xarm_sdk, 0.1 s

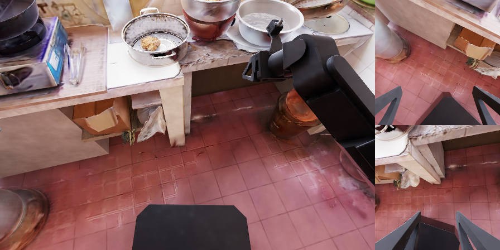R 597 -165 167, 48 30 -82, 23 -95 -21, 49. L 363 499 190, 39 37 -85, 68 -73 0, 99. Base. Camera 217 26 520, 50 0 -86, 1 -100 0
right.set_servo_cartesian([596.9, -165.4, 166.8, -165.5, -31.8, 6.0])
right.set_gripper_position(417)
left.set_servo_cartesian([363.4, 499.1, 189.6, -179.7, -32.1, 42.9])
left.set_gripper_position(841)
base.move(0.0, 0.0, 0.0)

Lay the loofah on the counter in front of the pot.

right.set_servo_cartesian([596.9, -165.4, 166.7, -165.5, -31.8, 5.9])
right.set_gripper_position(423)
left.set_servo_cartesian([363.5, 499.3, 189.5, -179.7, -32.1, 42.9])
base.move(9.6, -3.8, -0.3)
